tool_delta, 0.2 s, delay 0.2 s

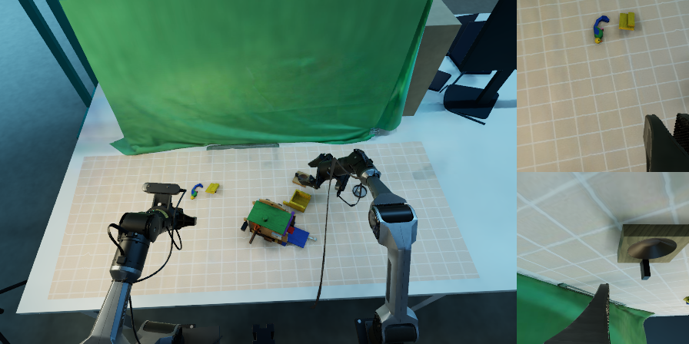R 162 968 642, -62 72 31, -45 0 -89, 78. L -235 774 384, 6 84 54, 99 0 -12, 15. Camera 1027, -2 83 56, 100 2 0

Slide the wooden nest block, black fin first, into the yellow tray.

R497500502501499501501 L500500500500500500501
